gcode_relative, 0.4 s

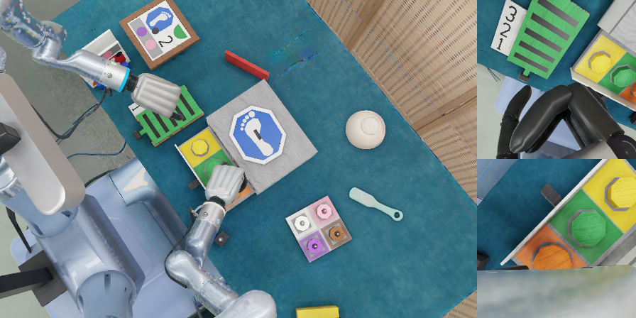R 344 -40 102, -11 14 -98, 71 70 1, 62, tips -26 81 130, -41 130 149, -39 76 93, -50 75 74, -64 75 60. L 326 203 180, -15 -9 -98, 50 -86 0, 65, tips 15 84 133, 33 135 152, 30 71 85, 43 79 70, 57 75 56. Camera 304 -154 1217, 10 14 -99, 82 -58 0

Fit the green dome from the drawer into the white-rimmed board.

T1 G91 G1 X4.5 Y49.9 Z-9.8 A2.0 B3.3 C-1.9 S67.6
T2 G91 G1 X0.0 Y0.0 Z0.0 A0.0 B0.0 C0.0 S71.7
